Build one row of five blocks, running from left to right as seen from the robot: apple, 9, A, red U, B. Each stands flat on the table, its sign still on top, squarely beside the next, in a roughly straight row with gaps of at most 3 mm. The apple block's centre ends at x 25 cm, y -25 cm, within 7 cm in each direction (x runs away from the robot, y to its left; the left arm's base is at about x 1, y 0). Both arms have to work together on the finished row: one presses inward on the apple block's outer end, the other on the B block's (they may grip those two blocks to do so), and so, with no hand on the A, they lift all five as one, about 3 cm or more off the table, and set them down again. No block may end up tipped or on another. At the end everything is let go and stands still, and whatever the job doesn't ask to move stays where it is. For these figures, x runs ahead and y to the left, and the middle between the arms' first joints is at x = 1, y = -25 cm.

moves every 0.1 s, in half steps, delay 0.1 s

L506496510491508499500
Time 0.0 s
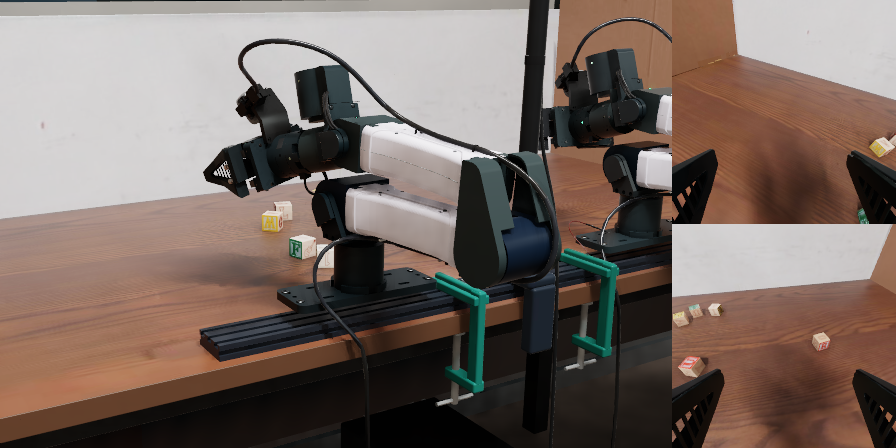C514 R593561633468531589594500534095 L463561557424524560559488580095

L513492523481516496500
L517490534472524494495
L521476543471532496495
L519474550471534496494
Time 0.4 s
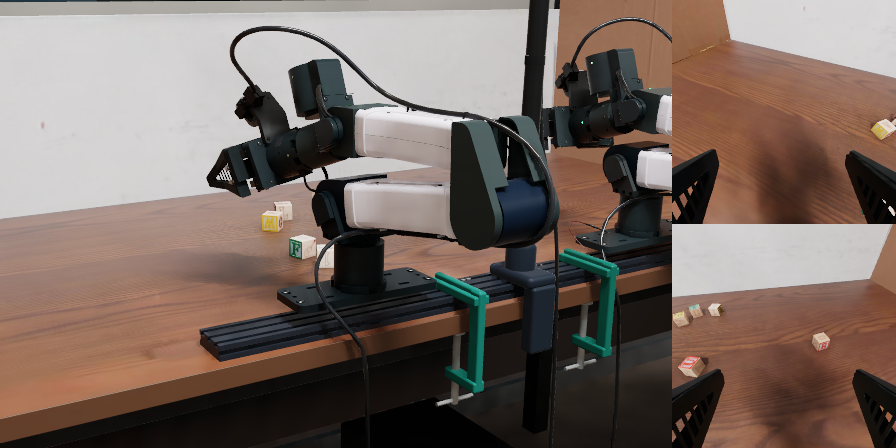C514 R593561633468531589594500534095 L465563561432540561566497575089

L518478557471536496500
L516482564473538496495
L513482568473540497500
L512482575475542497495
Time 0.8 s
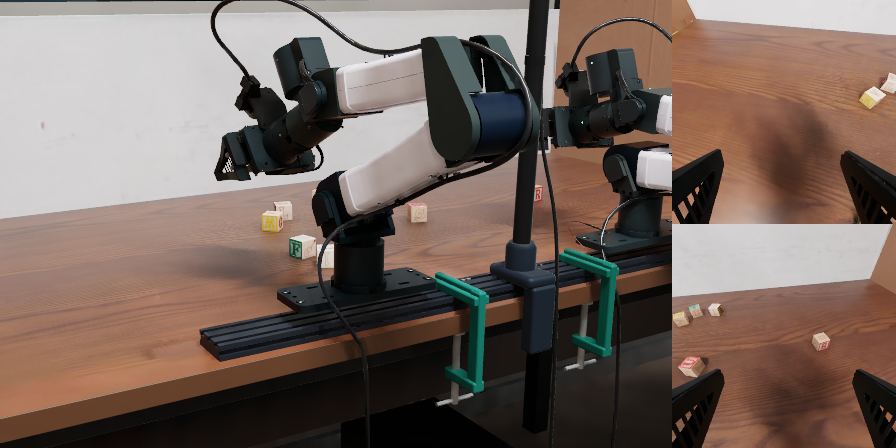C514 R593561633468531589594500534095 L467565568444555562576504565084

L510482582478542498500
L511486590482544498495
L511488594484546498500
L510490597489546498495
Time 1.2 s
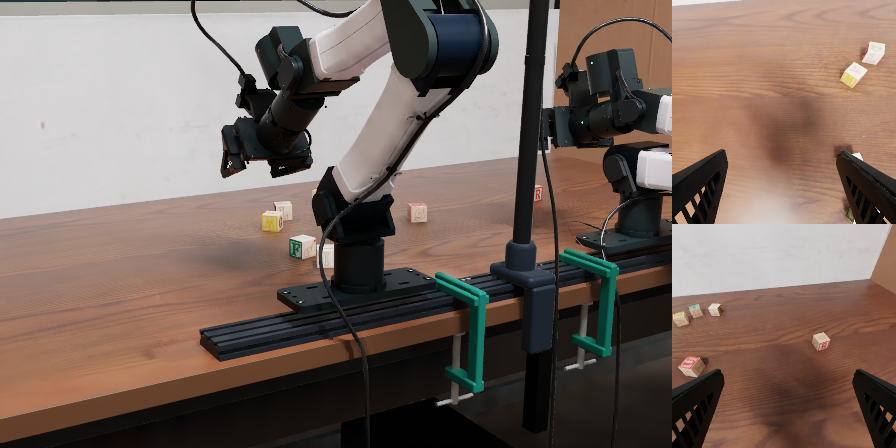C514 R593561633468531589594500534095 L468569580462570561589509546077

L508492600491546499500
L508490600496544500495
L508492600498544501500
L508494600501542502500
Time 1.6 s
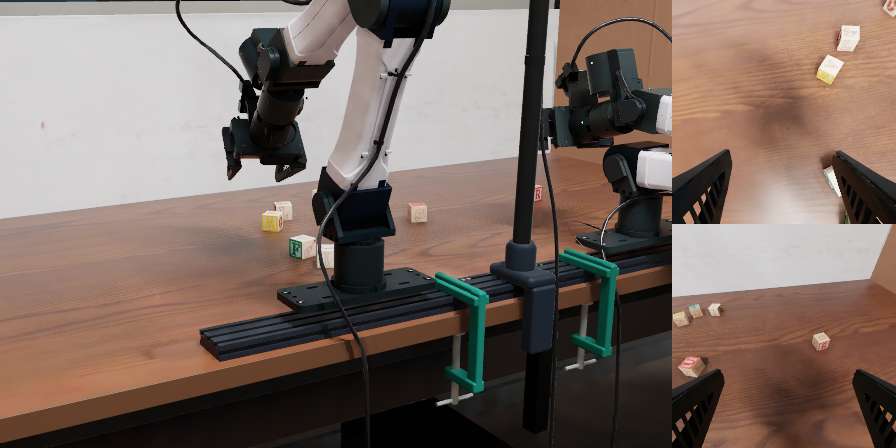C514 R593561633468531589594500534095 L469572594477576561596508527072

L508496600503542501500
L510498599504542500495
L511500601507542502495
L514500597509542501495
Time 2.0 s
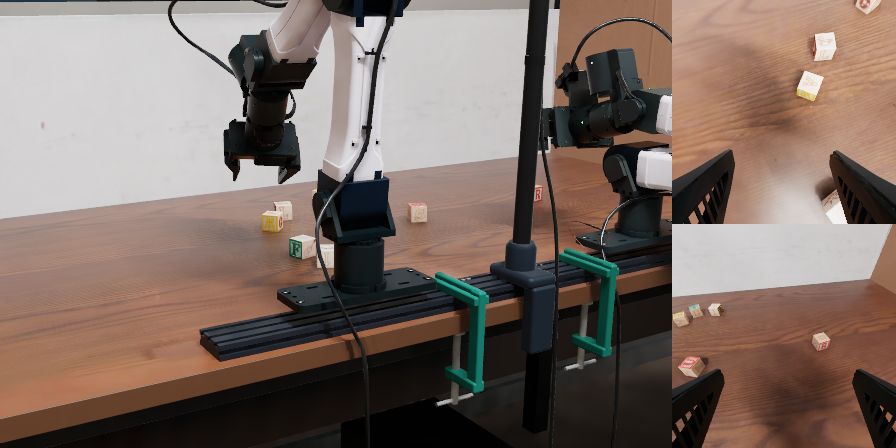C514 R593561633468531589594500534095 L469575605488577562599507511068

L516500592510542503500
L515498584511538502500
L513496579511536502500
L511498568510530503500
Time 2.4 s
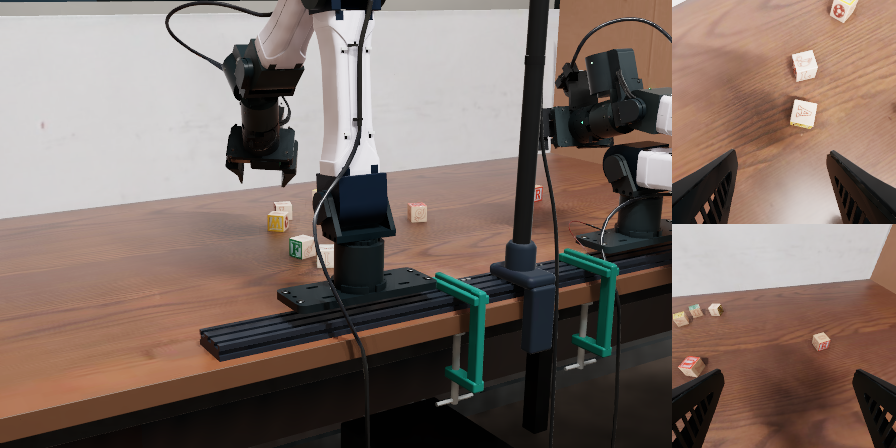C514 R593561633468531589594500534095 L471579617500576564600506493065

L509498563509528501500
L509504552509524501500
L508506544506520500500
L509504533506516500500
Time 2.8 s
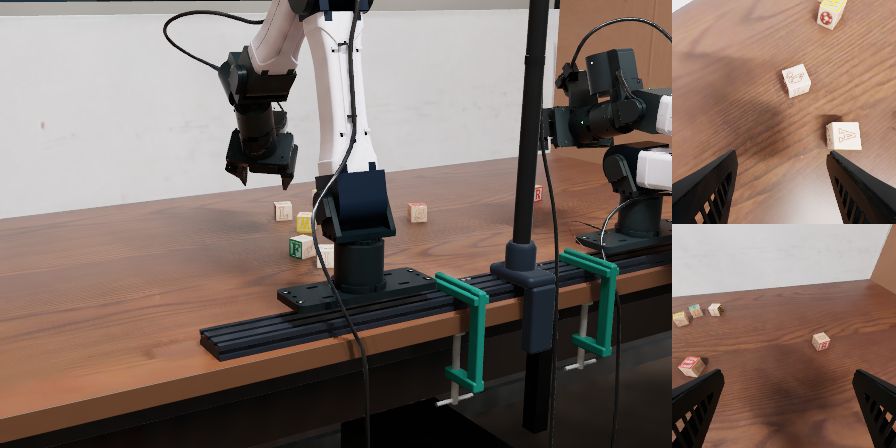C514 R593561633468531589594500534095 L471582622505576564599505486065

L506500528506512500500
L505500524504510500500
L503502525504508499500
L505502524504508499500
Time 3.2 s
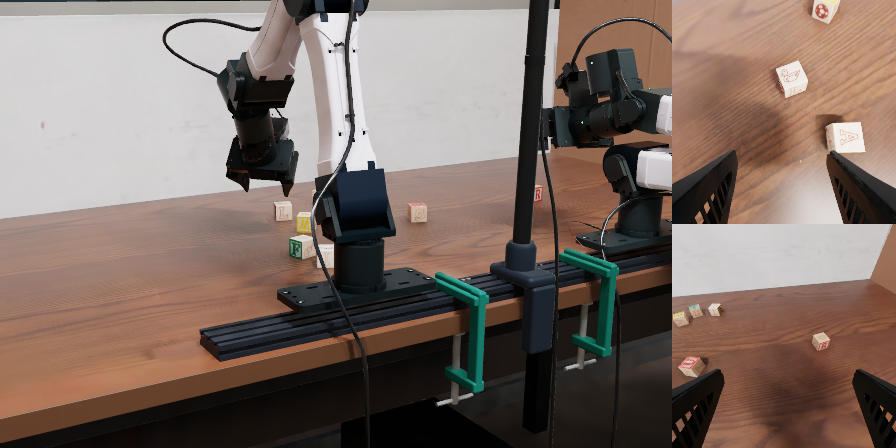C514 R593561633468531589594500534095 L471585623508577563598504483065

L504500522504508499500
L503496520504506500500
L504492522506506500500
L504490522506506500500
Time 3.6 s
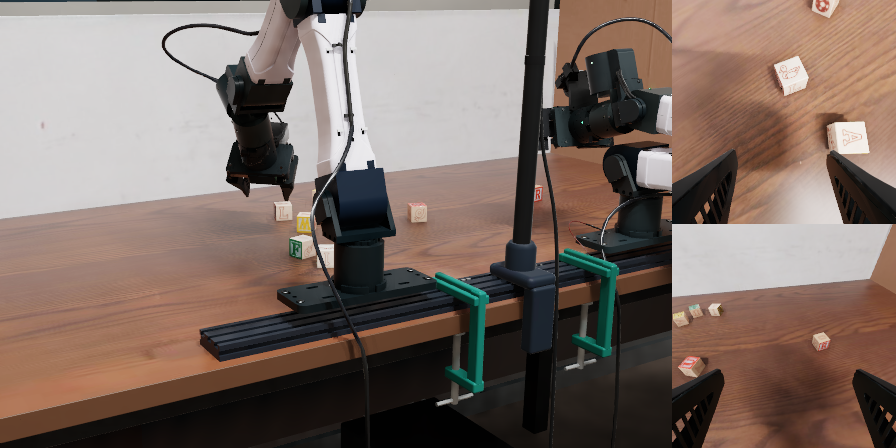C514 R593561633468531589594500534095 L472586623508578563598503483065

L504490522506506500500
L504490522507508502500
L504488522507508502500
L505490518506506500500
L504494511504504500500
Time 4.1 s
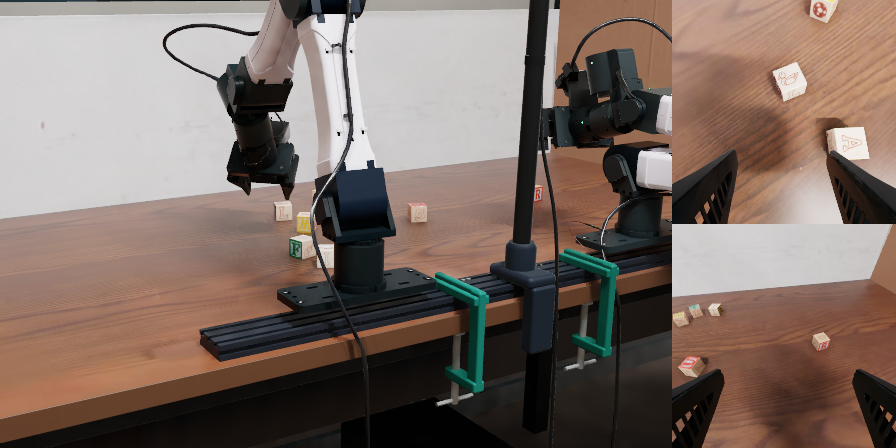C514 R593561633468531589594500534095 L472585625509576564598504481065

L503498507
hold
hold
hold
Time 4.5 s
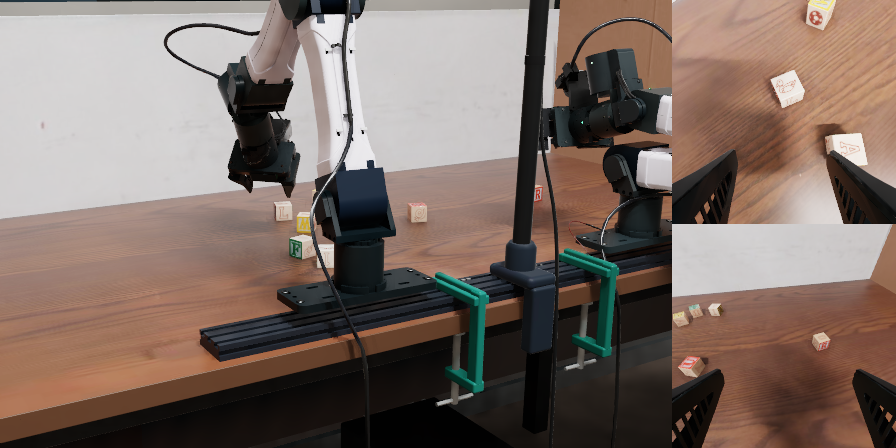C514 R593561633468531589594500534095 L472585626510576565598504480065

hold
L507492495500498500500
L514486492502494499500
L528496485500490500500
L537506475496486500500
L540512470493486498500
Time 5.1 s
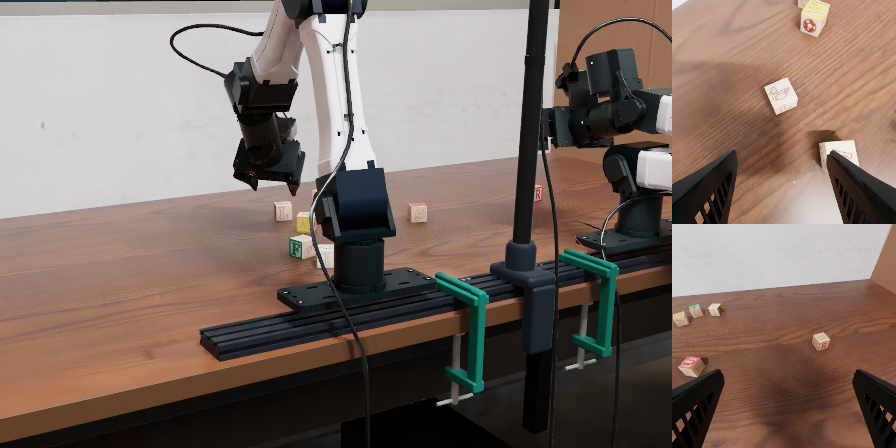C514 R593561633468531589594500534095 L477585627511575565598504479065

L533508474495484498500
L526500484497486499500
L524494489500486500500
L519500488498488501500
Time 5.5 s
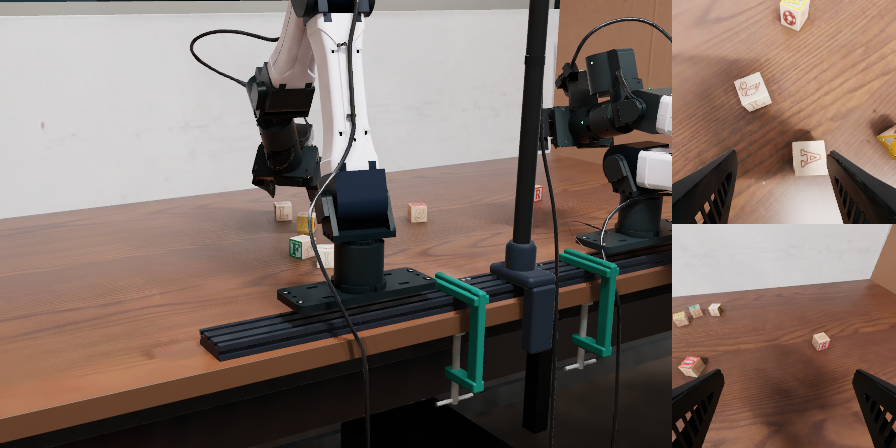C514 R593561633468531589594500534095 L484587627511575565598502481065

L513508484496490500500
L508514482494492500500
L504516481494492500500
L501518480494492500500
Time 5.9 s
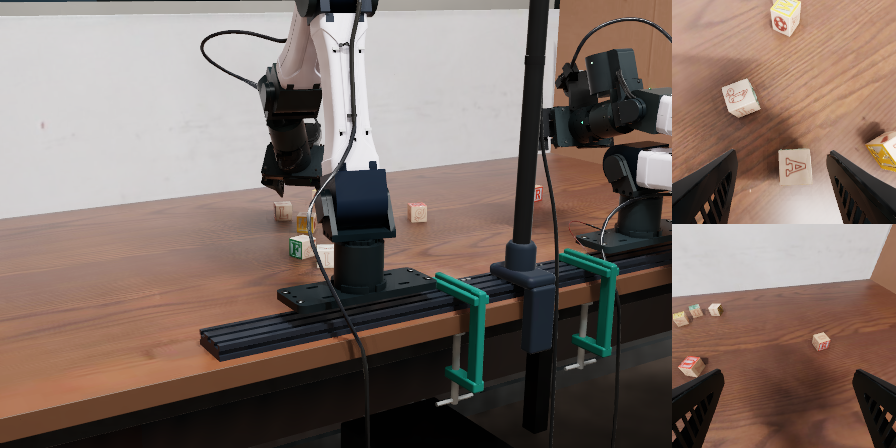C514 R593561633468531589594500534095 L486587628511575565598502482065

L505518481494494502500
L509520479493494503500
L509520479492494501500
L503516480494494500500
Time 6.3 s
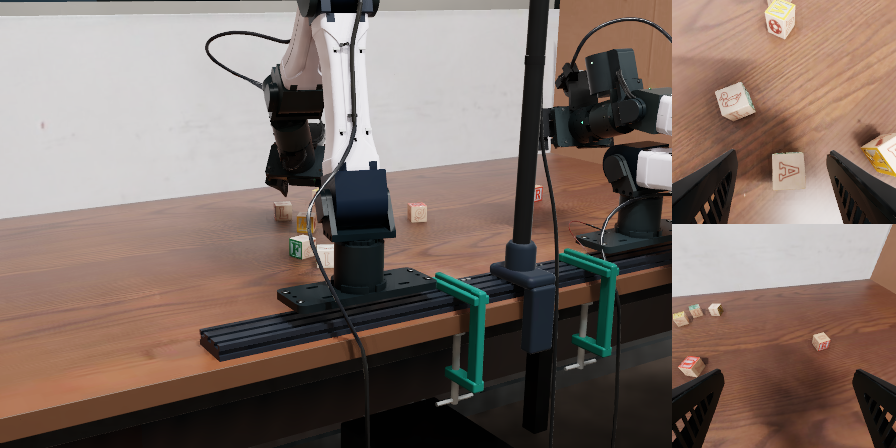C514 R593561633468531589594500534095 L488587628511575565598502481065

L497514480494492502500
L497514480494492502500
L496514478494492502500
L496514478494492500500
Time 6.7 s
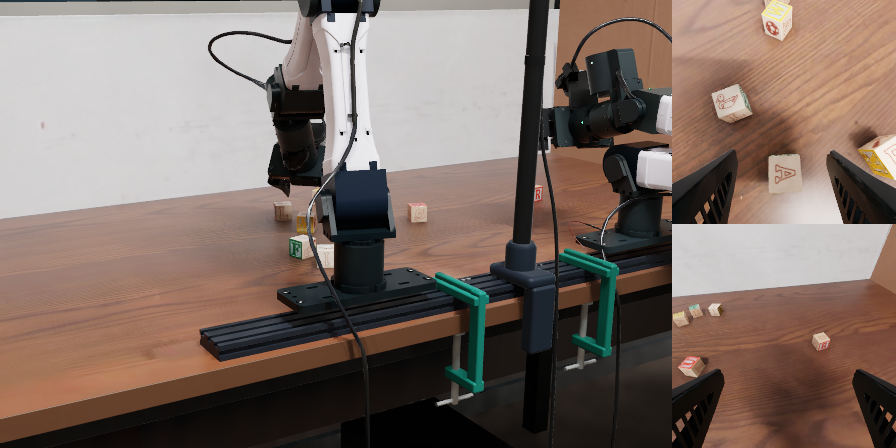C514 R593561633468531589594500534095 L489587628511575566598502481065

L497514480494492502500
L497512480494492502500
L496506484496494501500
L495498493
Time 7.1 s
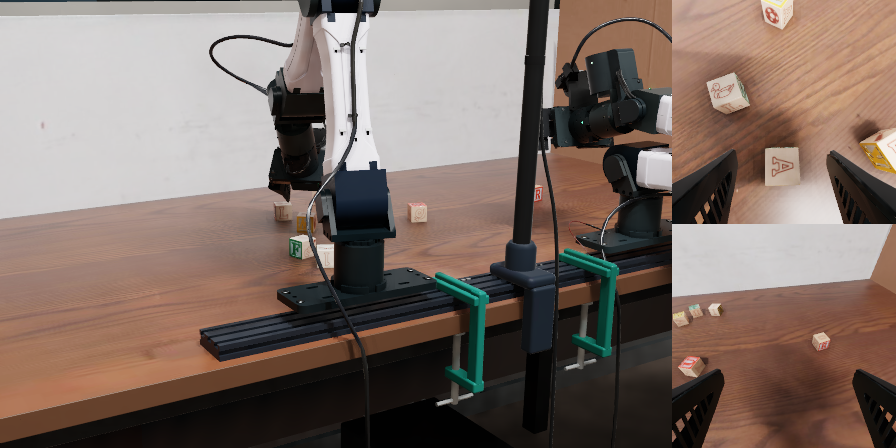C514 R593561633468531589594500534095 L489590626509577564599502483065

L497492497
L497490499
L498492501
L498496501
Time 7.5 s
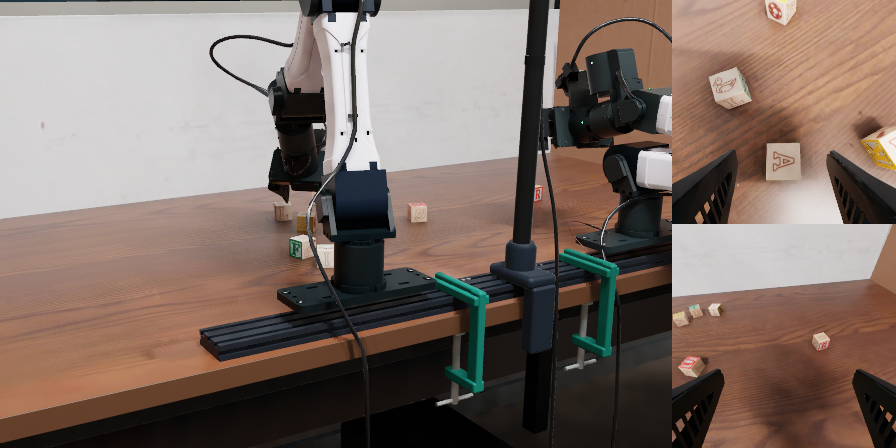C514 R593561633468531589594500534095 L488589626508576564599503484065

hold
hold
R488498496495490491500 L502514499497500499500
R476496494491482482500 L501528497493500498500
R465492492487472473495 L501542497490498497500
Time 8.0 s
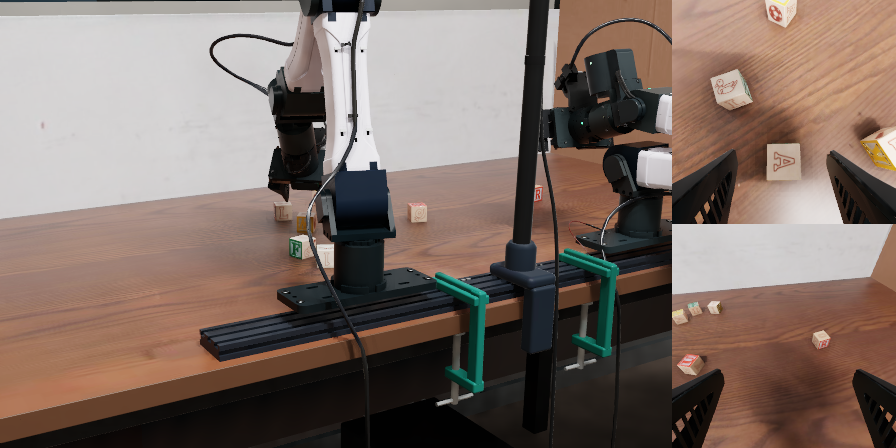C514 R592564632468537587593498536095 L488589626508576564599503484065

R458480492489466472495 L499556496490496495500
R450480493489462472493 L499564496488496496500
R447484495489458472495 L500566494488498496500
R444486498489456472494 L500552496490498497500
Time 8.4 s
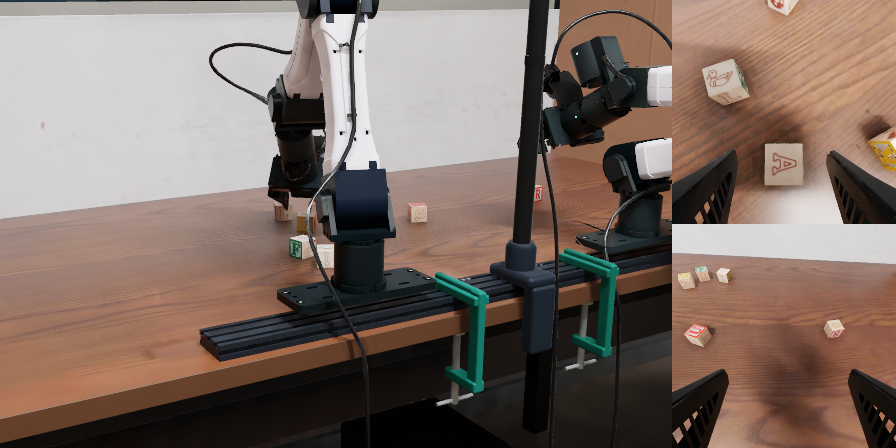C514 R586565632461553575585488552086 L488595626508578562599501486065

R440484500490456474500 L501542497493500498500
R435484504491454478495 L501532497495500498495
R433480509495452481500 L501530497493500498495
R430484512495450482495 L502530495493500498490
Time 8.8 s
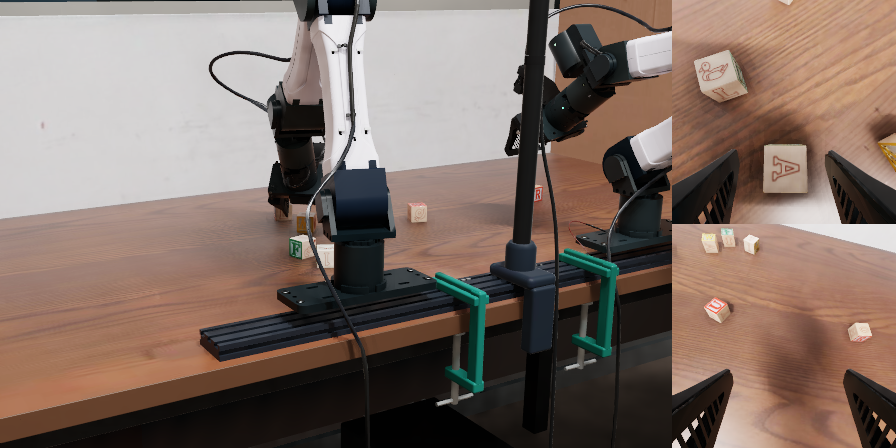C514 R579567633457567560571484569080 L488595626508578562599501486059

R426484514496448484500 L502530495493500498490
R420488514495446487495 L503528497493498498490
R418490515496446489500 L503530497493498498490
R413490519498444494494 L502522499496500500490
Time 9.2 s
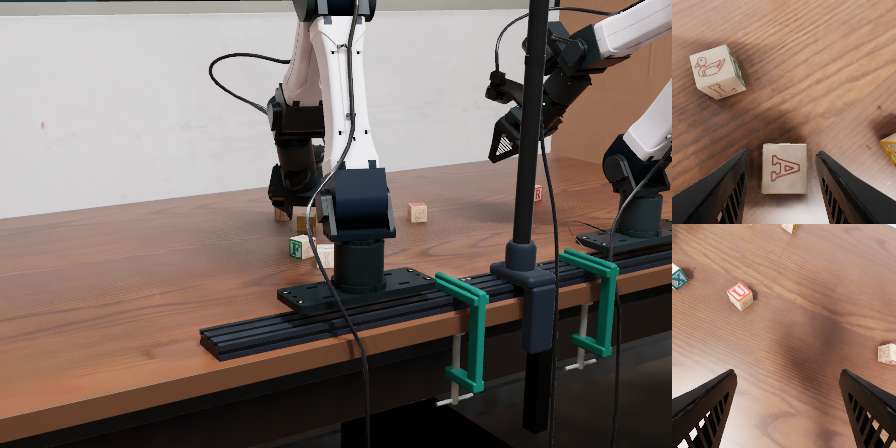C514 R570570635453577544554485583074 L488598625508579560599500486045

R411492519499444496500 L501510502500500500490
R407498521500442500495 L500496504503500501490
R405500520501440502500 L501492502503500501490
R407502519502440506495 L501478502503500501490
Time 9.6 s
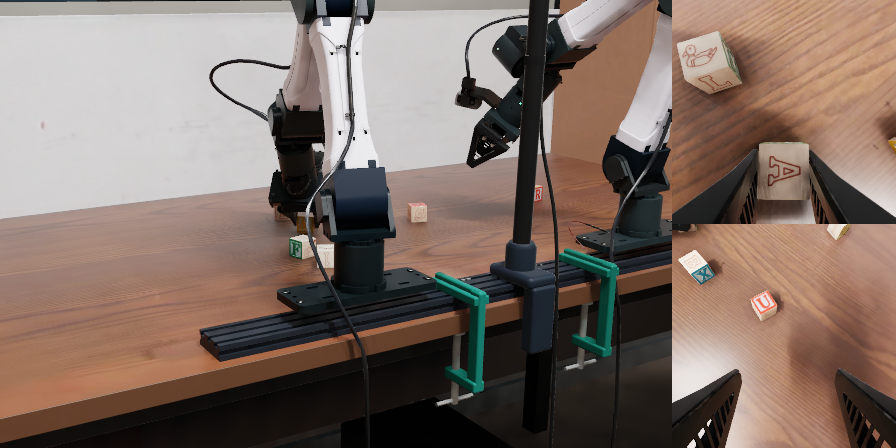C514 R559574639448581526531489594068 L488599626508579560599500486030

R408500518505442509500 L501462502505500502490
R415500518507446512500 L503446501507500502495
R420498516507450512500 L503428503511500502495
R431500510505454513500 L518410502519512504495
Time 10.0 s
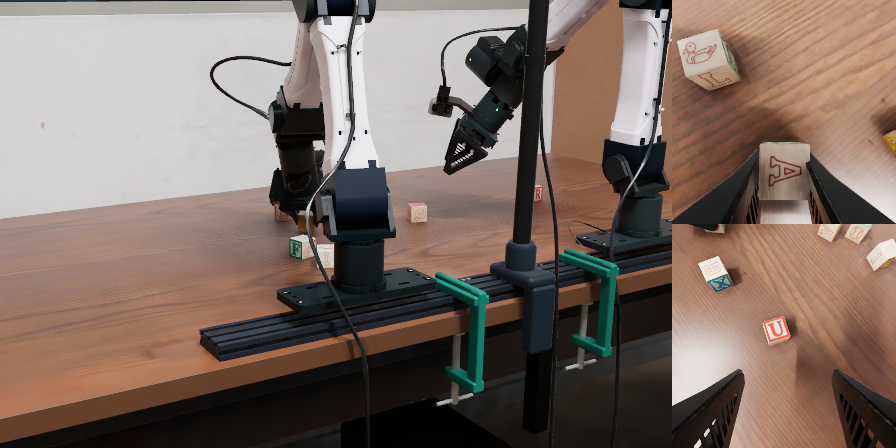C514 R547578643442581511507492599065 L488595625507579561599501487029

R438500507503458514500 L533404496521526505505
R446504504502464512500 L556418483517538504500
R452508504502470510500 L572432474515548505500
R463514499499476509500 L583452470512554504500
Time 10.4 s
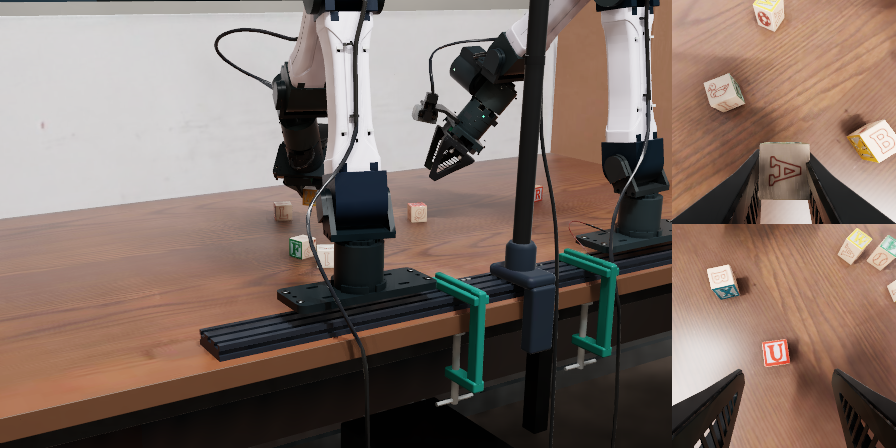C514 R541582645439579501493493600065 L495584623515576564596505472029

R471518498498482505500 L584464468511556502500
R476512499500486504500 L583472466511556502500
R477502502500488506500 L585476465510556503500
R477492502503490507500 L585476465510558503500
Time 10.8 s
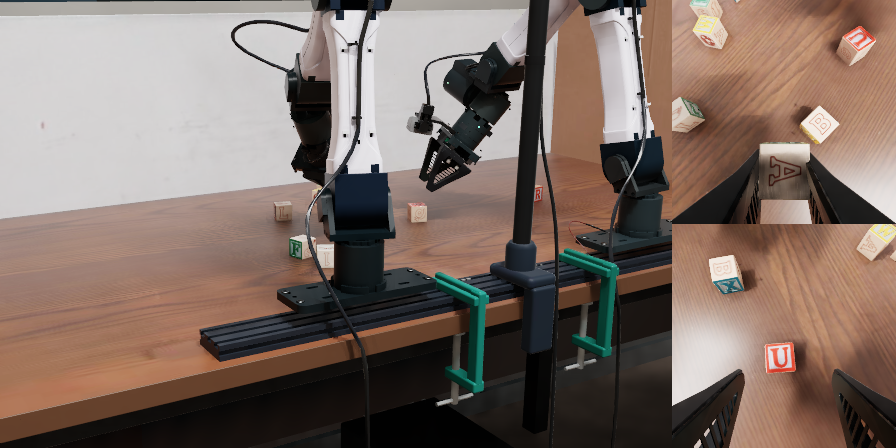C514 R541586644440580497490496599065 L505583618527575560588506452029

R477488502503490507500 L583474466511558500500
R477488502503492507500 L580486467508556499500
R477488502503492507500 L580498469506554498500
R478488500503492507500 L574498480506550498500
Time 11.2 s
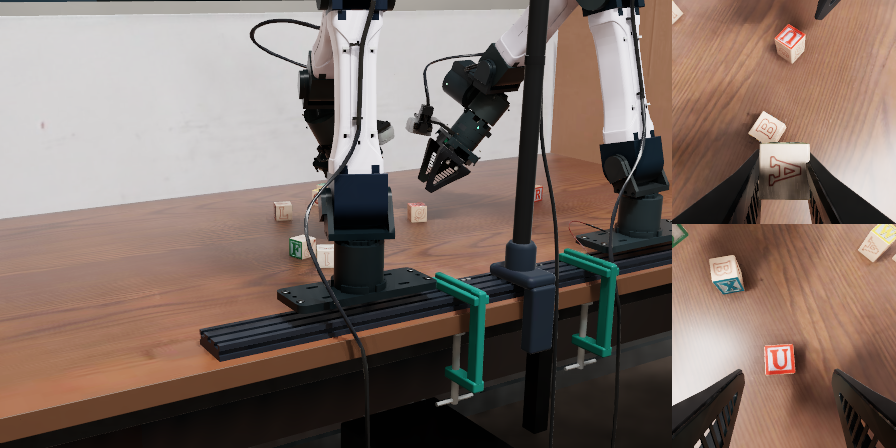C514 R540586644439579496488495599065 L517584613542576549570507429029

R482490498503492507500 L567500489506546498500
R489494498501494504500 L552508497503540497500
R493496498 L545510504503536497500
L536512503502530495500
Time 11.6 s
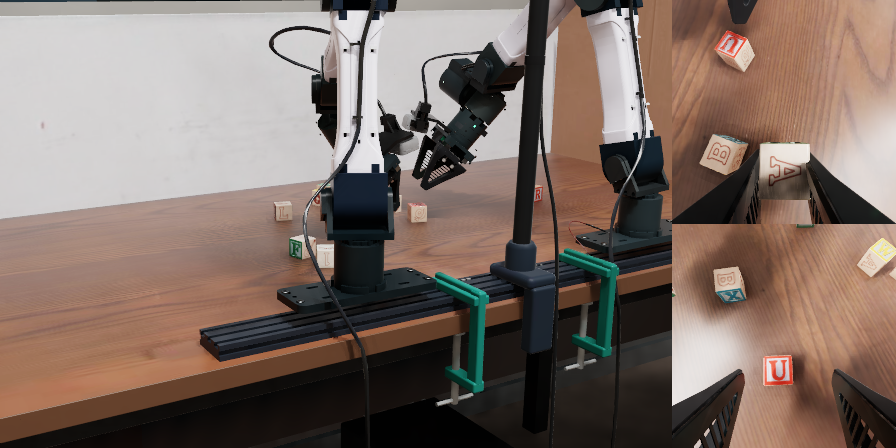C514 R538584644437578496485494599065 L524589610549578538557505418029

L532512500502526495500
L524502501504520494500
L520498507505516496500
L516496513506512498500
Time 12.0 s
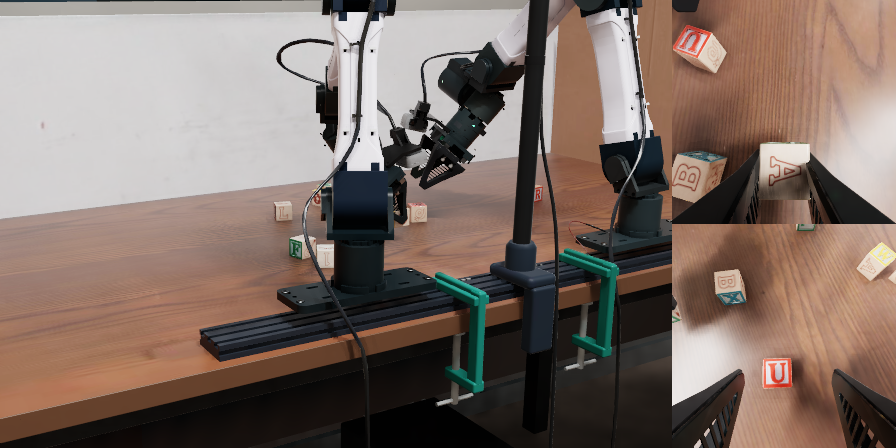C514 R538584644437578495485494599065 L526593609551579533551503414029

L514500514506510500500
L513500512502506499500
L513500510499502498500
L511498511499500496500
